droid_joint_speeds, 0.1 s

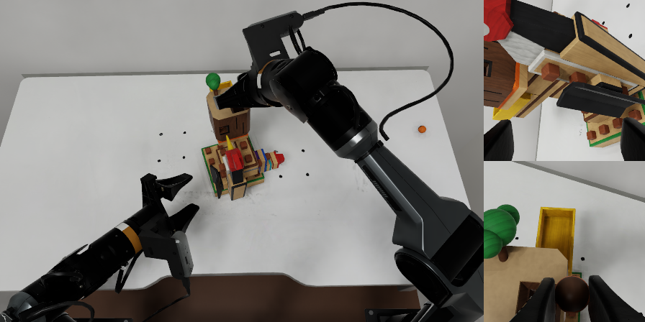R joints 42 108 -117 -13 63 20, 399 -15 338, 61 27 -74, 38 -92 -2, 19. L joints -32 61 -19 29 -17 41, 245 107 210, 69 -61 -38, -54 -8 -84, 65. Camera -1 4 850, 44 0 -90, -2 -100 -1

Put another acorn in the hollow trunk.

[0.07, 0.05, -0.02, 0.00, 0.02, 0.01, 0.86, 0.00, 0.00, 0.00, 0.00, 0.00, 0.00, 0.35]
